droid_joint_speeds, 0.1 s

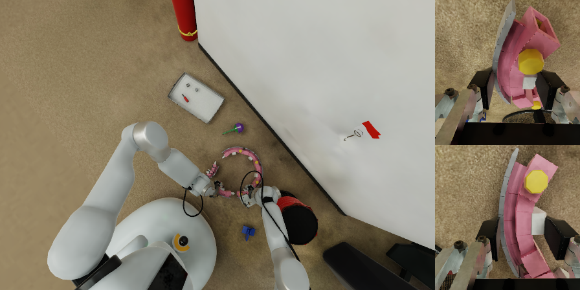R joints 8 78 -96 52 -15 23 -39, 386 -97 27, -17 4 -98, 27 96 -1, 47. L joints -2 -61 93 -87 121 -18 10, 278 11 57, 12 -40 -91, 96 28 0, 47. Camera 382 164 1267, 4 5 -100, 76 -65 0

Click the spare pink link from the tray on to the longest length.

[-0.13, -0.10, 0.34, 0.01, -0.29, 0.03, -0.17, 0.79, 0.03, -0.01, 0.00, 0.01, 0.01, 0.02, 0.02, 0.78]
